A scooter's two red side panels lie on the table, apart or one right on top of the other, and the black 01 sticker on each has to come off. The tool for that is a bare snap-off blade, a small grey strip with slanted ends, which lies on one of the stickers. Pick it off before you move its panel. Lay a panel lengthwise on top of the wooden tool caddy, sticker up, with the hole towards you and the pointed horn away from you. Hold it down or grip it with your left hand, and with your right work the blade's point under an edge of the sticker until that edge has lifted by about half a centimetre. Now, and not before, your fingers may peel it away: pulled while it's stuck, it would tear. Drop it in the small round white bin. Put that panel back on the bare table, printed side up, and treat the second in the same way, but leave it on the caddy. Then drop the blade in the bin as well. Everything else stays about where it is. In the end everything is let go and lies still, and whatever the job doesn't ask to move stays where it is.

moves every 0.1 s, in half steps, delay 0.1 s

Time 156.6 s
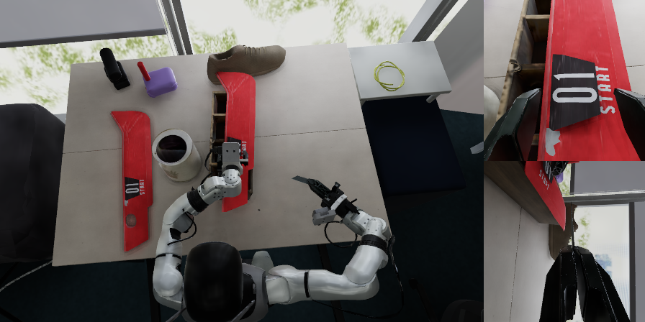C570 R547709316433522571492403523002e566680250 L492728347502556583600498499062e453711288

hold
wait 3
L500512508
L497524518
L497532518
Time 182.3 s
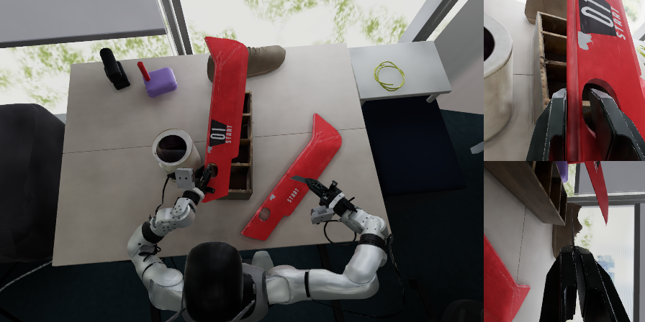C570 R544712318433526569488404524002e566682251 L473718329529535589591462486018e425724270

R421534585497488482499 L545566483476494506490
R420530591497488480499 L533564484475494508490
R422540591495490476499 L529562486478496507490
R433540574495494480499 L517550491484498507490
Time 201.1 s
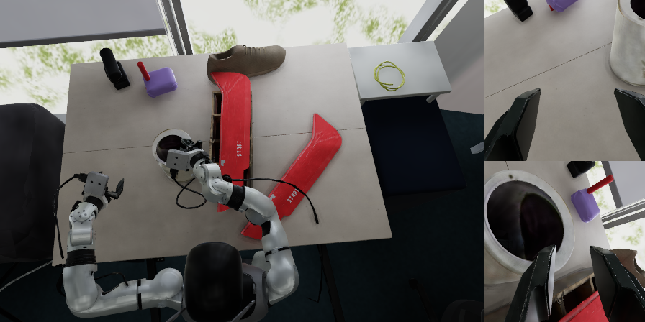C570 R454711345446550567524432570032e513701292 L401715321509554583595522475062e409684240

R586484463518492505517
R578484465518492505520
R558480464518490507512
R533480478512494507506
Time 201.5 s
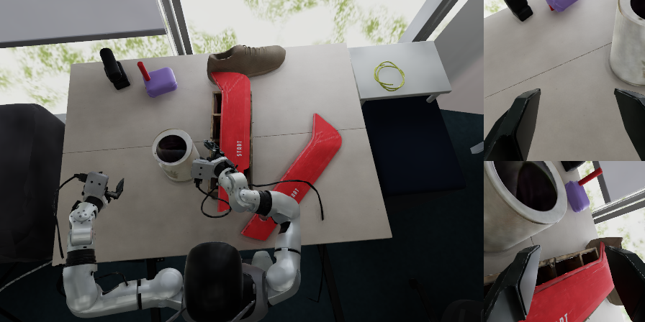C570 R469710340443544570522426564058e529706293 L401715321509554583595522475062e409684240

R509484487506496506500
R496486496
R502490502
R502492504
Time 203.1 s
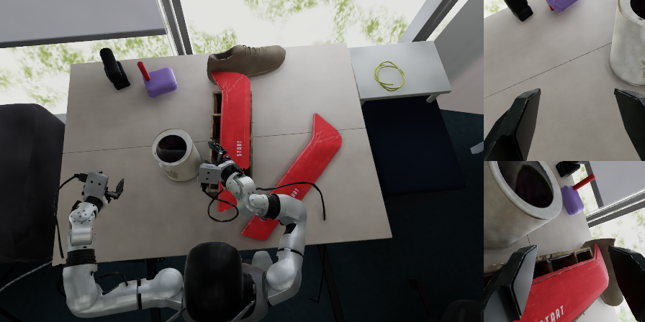C570 R472708338441539570523425562061e534708292 L401715321509554583595522475062e409684240

hold
hold
hold
hold
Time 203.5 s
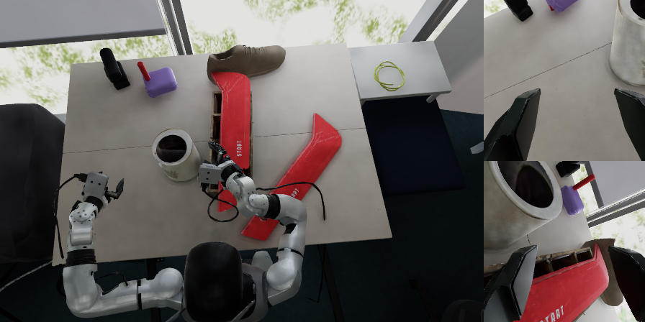C570 R472708338441539570523425562061e534708292 L401715321509554583595522475062e409684240

done
